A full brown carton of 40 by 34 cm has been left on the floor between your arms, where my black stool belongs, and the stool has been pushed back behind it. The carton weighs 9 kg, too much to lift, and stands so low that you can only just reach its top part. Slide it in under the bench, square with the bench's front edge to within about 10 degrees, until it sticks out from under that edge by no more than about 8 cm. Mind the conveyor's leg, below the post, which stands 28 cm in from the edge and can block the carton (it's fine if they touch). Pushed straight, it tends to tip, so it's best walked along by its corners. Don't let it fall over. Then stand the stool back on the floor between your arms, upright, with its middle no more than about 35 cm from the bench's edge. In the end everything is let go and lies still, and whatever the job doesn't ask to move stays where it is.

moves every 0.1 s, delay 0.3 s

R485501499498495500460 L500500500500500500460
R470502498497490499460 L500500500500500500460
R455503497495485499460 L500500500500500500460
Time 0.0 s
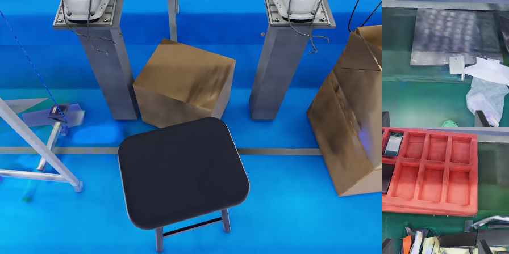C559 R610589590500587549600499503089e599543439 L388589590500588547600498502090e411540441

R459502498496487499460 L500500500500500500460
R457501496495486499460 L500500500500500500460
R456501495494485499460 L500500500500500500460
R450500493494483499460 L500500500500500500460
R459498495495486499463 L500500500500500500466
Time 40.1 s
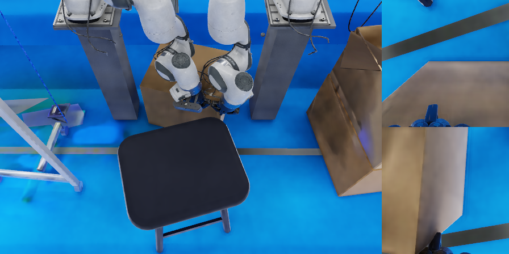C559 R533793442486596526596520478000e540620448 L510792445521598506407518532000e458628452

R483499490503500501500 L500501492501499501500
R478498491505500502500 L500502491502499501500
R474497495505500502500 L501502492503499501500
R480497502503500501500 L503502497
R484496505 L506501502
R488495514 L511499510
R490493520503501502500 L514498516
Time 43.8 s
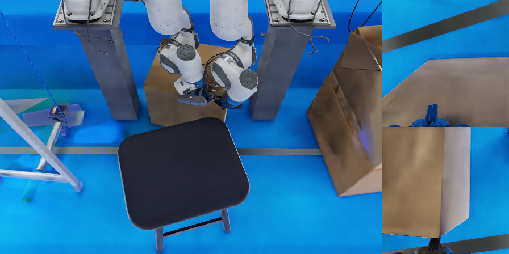C559 R536786445485594532595522480000e540614445 L514786450521598506406518530000e464623454

R511487560510503501500 L530488548505501499500
R500500500500500500500 L500500500500500500500
L500500500
hold
hold
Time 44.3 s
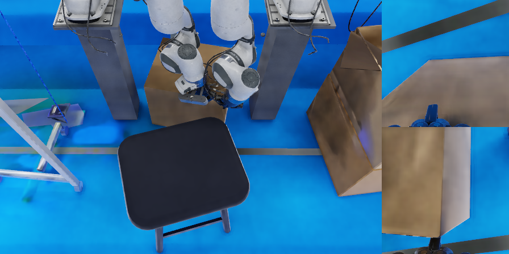C559 R537786446485594531596522481000e540614445 L515786451521598505407518531000e464622455

R496507498502497500500 L489507500502499500500
R491514496504495499500 L478514499503499501500
R489520497505494499500 L468520501504499501500
R490524498505494498500 L464524502505499500500
R501519510503496498500 L481517513504500500500
R511513520501498499500 L499509523
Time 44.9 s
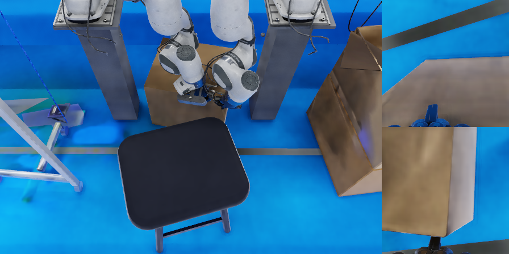C559 R534787446483592534596524485000e540615446 L512788451520598507406517530000e463623454

R519504525 L516500528
R523498531 L524494531
R527494537 L527491538
R530490543 L528488544
R532488546503501498500 L528486547
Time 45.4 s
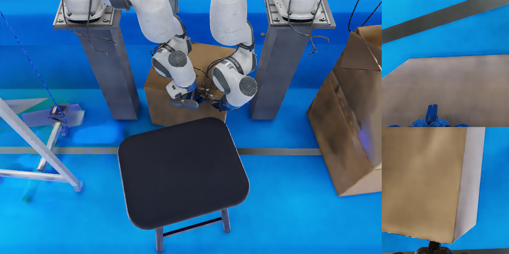C559 R533792447481592535597523490000e541620447 L505793453519598510406515530000e458628451

R533487548505502497500 L528485550503501499500
R500500500500500500500 L500500500500500500500
R500500500 L500500500
hold
hold
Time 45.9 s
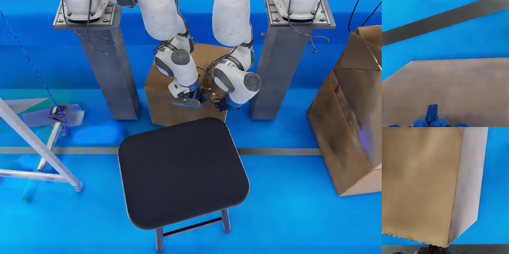C559 R534792447478593531596525492000e542620446 L507793453518598508405515529000e460627453

hold
hold
hold
hold
hold
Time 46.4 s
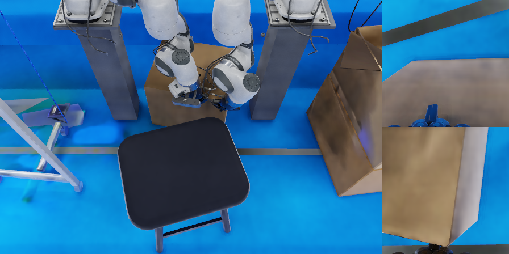C559 R533792447478592531596525491000e543620445 L507793453518598508405515528000e461627454

R504498510 L502499509
R507497519 L505497518
R511493527 L509493526
R515489535 L513489534
R517486540 L515486538
R520482544 L518482542
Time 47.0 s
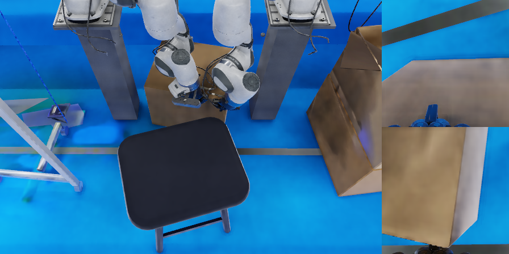C559 R533792447479593530596525492000e543620445 L507793453518598508405515528000e461627454

R521481546504502499500 L519481544
R522480547505502499500e493481499 L520480545
R500500500500500500500 L500500500500500500500
hold
R497504497
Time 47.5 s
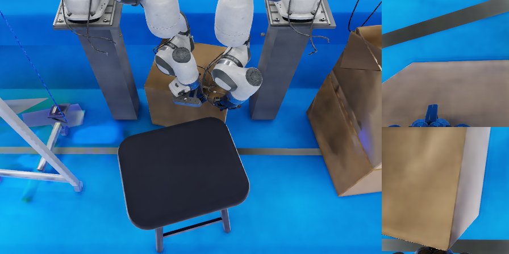C559 R534791447476594526596526493000e545619443 L507792453518598506405515528000e462627456

R498504497
R498503497
R500503498e500502501
R500502499e500502501
hold
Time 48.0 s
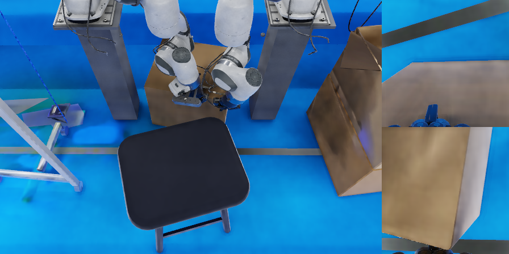C559 R533792446476593526596527494000e545619443 L507792453518598506405515528000e462627455

hold
hold
hold
hold
hold
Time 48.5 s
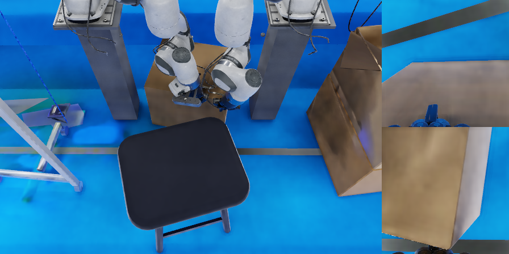C559 R533792446476593526596527493000e545620444 L507792453518598506405515528000e462627455

R500500494502499499500 L503500493501499501500
R499500488505497499500 L505500486
R500501486508494499500 L510500482501497502500
R500501487511492499500 L515500481502496502500
R503503495513492499500 L519500488502495503500
R504504503514491499500 L522501495502494503500
R505505509510494499500 L522501502501495502500
R504505512507496500500 L520502506501496501500
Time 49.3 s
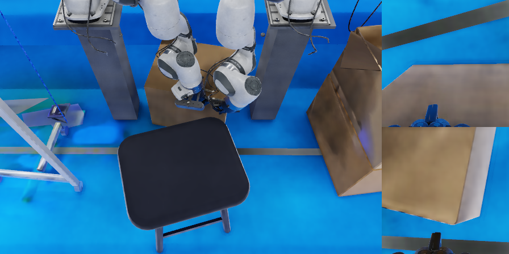C559 R532792442476592532597526500000e545620443 L509793449515599508404512526000e461627455

R502503511504498500500 L514503507500497500500
R501501508503499501500 L508504507
R501497512 L506500511
R502493516 L506497516
R504488522 L509491521
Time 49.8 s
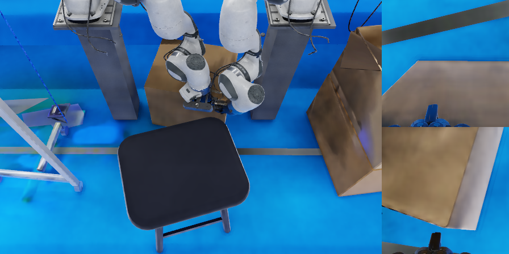C559 R534794445475589539597524509000e547623443 L516792449513599512403510523000e462628456

R506483525 L511486524
R508479528 L512482530
R510475534 L514478536
R511474538503500501500 L515476540
R512473542504501501500 L516475544
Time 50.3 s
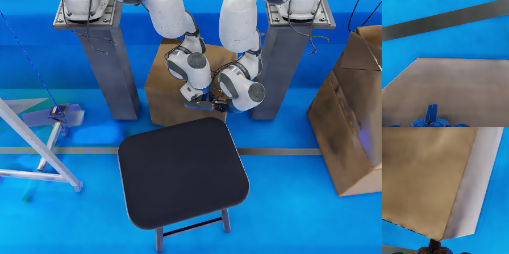C559 R535794447475589538597523509000e546622443 L516793451512599511403510521000e463628457

R500500500500500500500 L500500500500500500500
R500500500
hold
hold
hold
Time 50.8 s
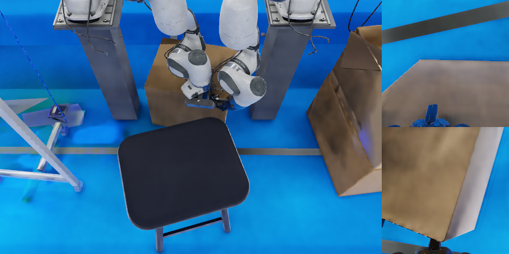C559 R535791447475590535597524509000e546619442 L517791451513599509403510522000e465627458

hold
hold
hold
hold
hold
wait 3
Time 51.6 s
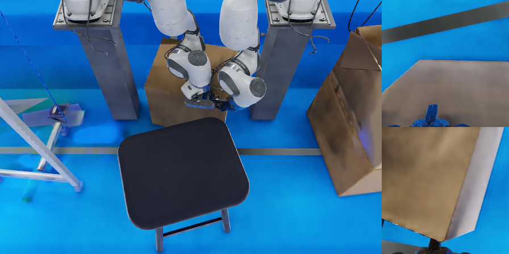C559 R535792447474590536597524509000e546620442 L517792451512599509403510522000e464627458

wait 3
R497501499501499499500 L498501498
R495502498503498498500 L496502495501499499500
R493503498504497498500 L495503495
R493505499505497497500 L495504496502499498500
R496505503503498498500 L497504501
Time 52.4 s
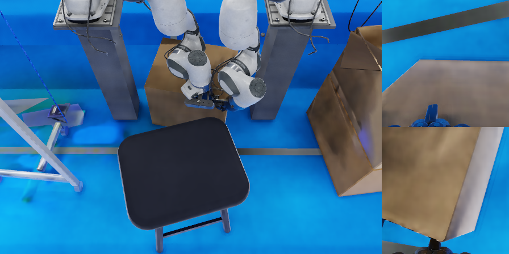C559 R535792447475590537597523510000e546620443 L517792451512599509403510521000e464627458

R500504507 L500503507
R502502509 L503500510
R504500510 L506498511
R505497512 L507495511
R507495515 L507494512
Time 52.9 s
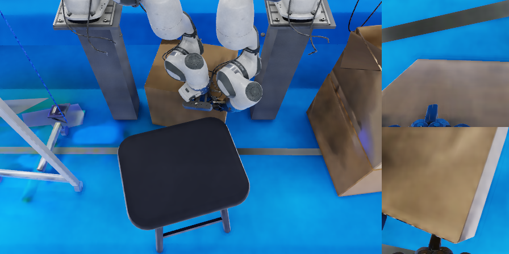C559 R533792447476589540597520513000e544621444 L515793450514598511403511521000e462628455

R509492517 L509491515
R511489520 L511488518
R513487523 L513486521
R515484526 L514484524
R516482529 L515482527
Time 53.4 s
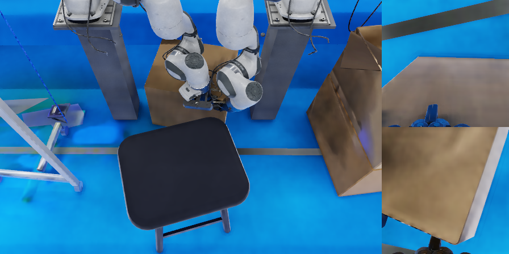C559 R533792447476589539597520514000e544621444 L515793451514598512403511521000e462628456

R517481532 L515481531
R518480535 L515480534
R519480538503501500500 L516479537
R519480541504501500500 L516479540
R519480543504502500500 L516479542
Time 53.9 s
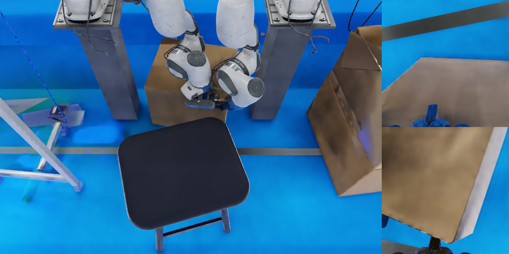C559 R535791447476590537597521514000e544619444 L517791451514598510403512520000e464626457

R519480545505502500500 L517480544
R519480546505502500500 L516480546
R518481546505502500500 L515482546
R517482547505502500500 L513482547503501500500
R516483547505501499500 L512484547503501500500
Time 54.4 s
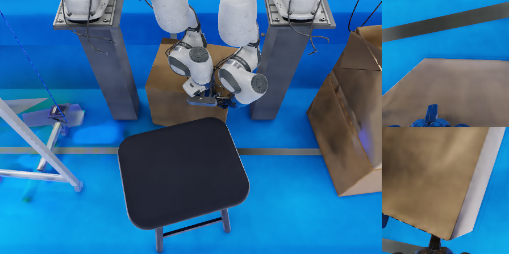C559 R537788448475590536597521514000e545616442 L520788451514599509403512520000e466624458

R515484547505501499500 L512485548503501500500
R515485547505501498500 L512486548503501500500
R515485548505501498500e498489498 L511487548503501499500
R515486548505501498500 L512487549503501499500
R515486549505502498500 L512487549503501499500
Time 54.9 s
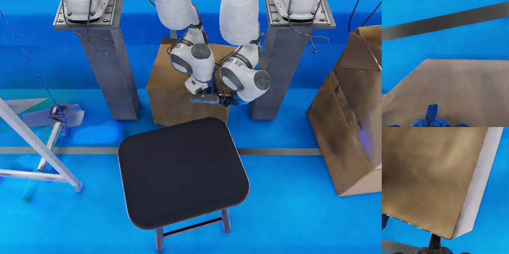C559 R539786449475590535597521514000e545614441 L522786453515599508403513519000e467622459

R516487550506502498500 L512488550503501499500
R516487550506502498500 L512488550503501499500
R500500500500500500500 L500500500500500500500
L500500500
hold
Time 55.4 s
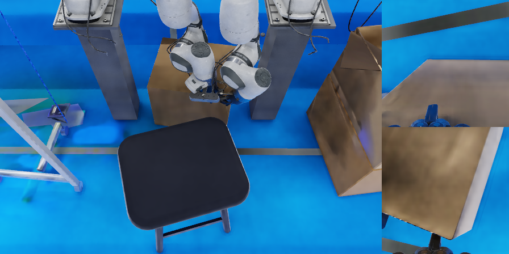C559 R540785450475591534597520516000e545613441 L522785453515599507403514519000e468622460

hold
hold
R498508499503499499500 L495508498501500501500
R495515497506499498500 L490515495502500502500
R493522497508499498500 L486522496503499503500
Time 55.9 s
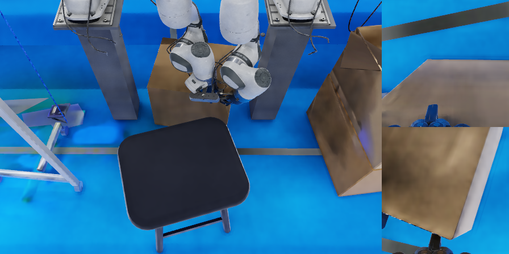C559 R540785450475591534597520516000e545614441 L522785453516599507403514519000e468622460

R494527498507499498500 L485526497503499503500
R497522502505499499500 L491520502
R499516507 L498513506
R501508509 L504506509
R502502509 L507500510
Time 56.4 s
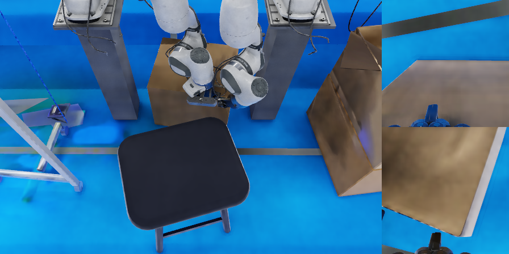C559 R538790450476588541597518518000e546618442 L518790453511599511402509519000e465625458

R504497511 L508497509
R506495514 L509494512
R508492517 L511492515
R510489520 L512489518
R512487523 L514487521
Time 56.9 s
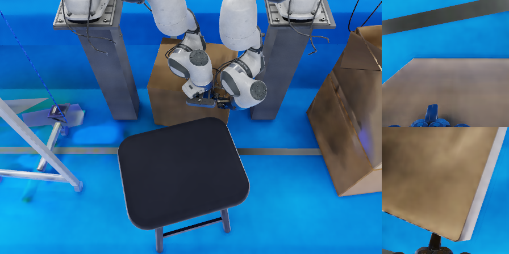C559 R538792450476588542597517519000e546621443 L517793454512599512402509519000e464628459

R514484526 L515485524
R515482529 L515483527
R516480532 L515482530
R517479535 L515481533
R518478538503502500500 L516480536
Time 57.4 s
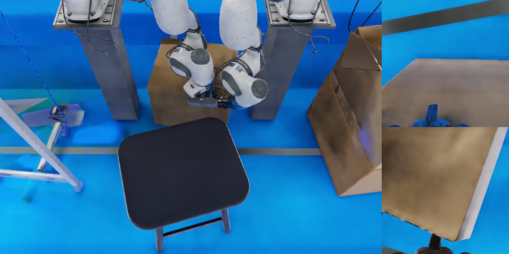C559 R539792450476588540597517520000e546620443 L519791454512599511402510517000e465627459

R518478540504502500500 L516480539
R518478543504502499500 L516479542
R518479545505502499500 L516480544
R500500500500500500500 L500500500500500500500
R500500500 L500500500
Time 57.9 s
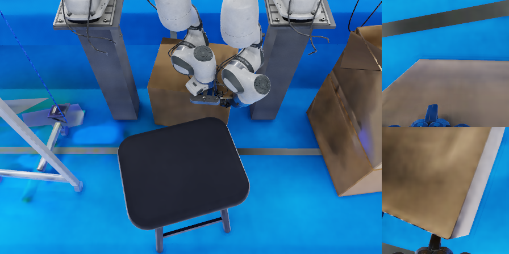C559 R540789450476589538596518519000e546617442 L521789454511599509402510517000e467625461

L497503497
L498503497
L498503497
L500502498
hold
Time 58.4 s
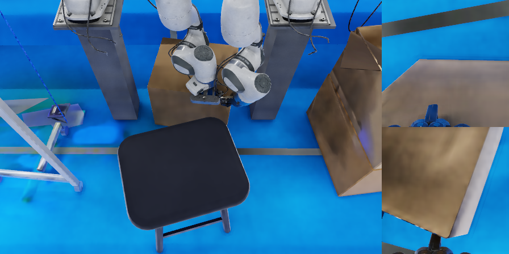C559 R541788450476589538597518519000e546616441 L521789454511599509402509517000e467624461

hold
hold
hold
hold
hold
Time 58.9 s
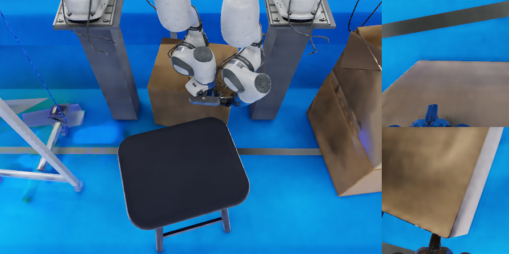C559 R541788450476589538597518519000e546616441 L521790453511599509402509517000e467625460

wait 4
R496505499 L496504497501501501500
R493510497502500500500 L493509494502501502500
R491515498503500500500 L491513495502502503500
R491518498503500500500 L490515496502502503500
R497515503 L495512504
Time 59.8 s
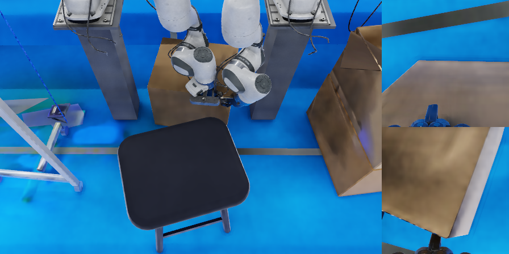C559 R540789450476589538596518519000e546617441 L520790453511599510402509517000e466626460

R502510509 L501507511
R506504512 L506501514
R506499513 L508497514
R508495516 L509494513
R510493520 L509491514
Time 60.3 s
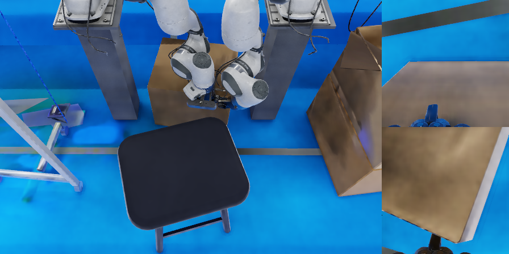C559 R538793451474588541596519521000e547621442 L517794453508599512402506519000e465628461

R512489523 L510488518
R514486527 L512485521
R516483530 L513482524
R517480533502502498500 L513480528
R520480531503502498500 L514480525
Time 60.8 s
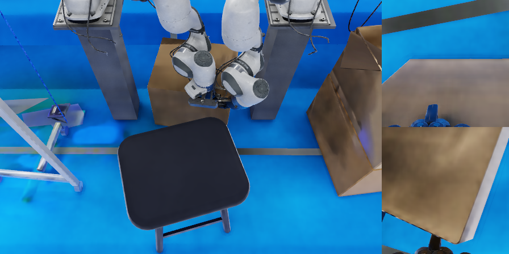C559 R538793451474588539596519521000e547621442 L518794454508599512402506519000e466628462

R522480528503502498500 L516481523
R525479542504502497500 L518479536500501499500
R527477556503502497500 L519478550
R525479557504502496500 L516480550
R500500500500500500500 L500500500500500500500
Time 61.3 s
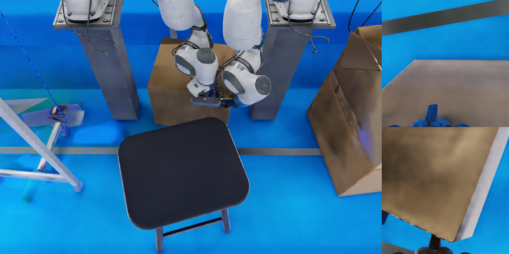C559 R539790451473589538596520522000e548619440 L521791454508599510402506517000e468626463

R500500500500500500500 L500500500
hold
hold
hold
hold
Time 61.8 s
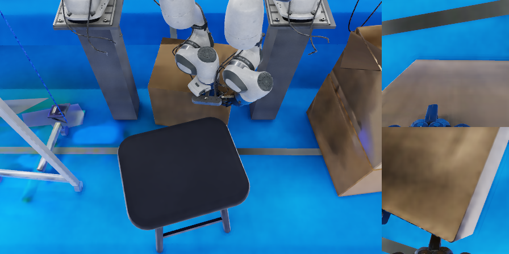C559 R540789451472589535595521523000e549617439 L522790454508599510402506517000e468626464

R500503498502500500500 L498502497501501499500
R498505496505501500500 L495504494
R498508496508502500500 L492505495502501498500
R500510497509503499500 L491506497502501498500
R501511498508504498500 L492506499502500498500
R500512500507504498500 L493506501501500497500
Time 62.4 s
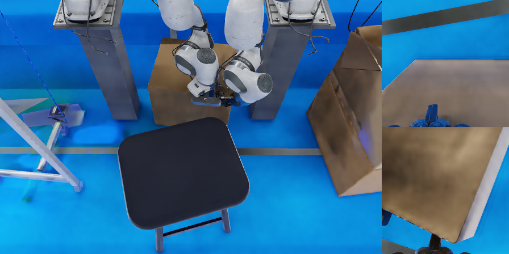C559 R539790451471588538595521524000e549618439 L521791454508599511402506517000e467626462

R502508507505503498500 L499503508
R504505514502503498500 L504500514
R507500518499503498500 L507496517497500499500
R508495518496502498500 L509493518494500499500
R510492523491502499500 L509490521489500501500
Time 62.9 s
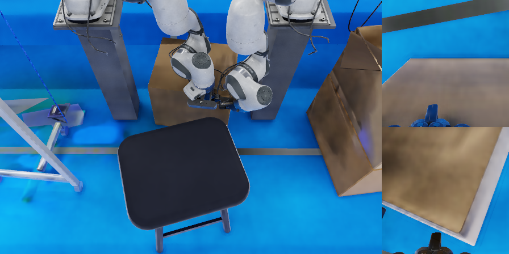C559 R539792451471584546595520524000e550622440 L518793454510599514402507518000e465628460

R512488527488503500500 L509487526486501502500
R514484532487503500500 L510484530484501503500
R515480536488503500500 L512481535484501503500
R517482536492504500500e492482499 L514482538488501502500
R518483536496505499500e487484503 L515484540491501500500
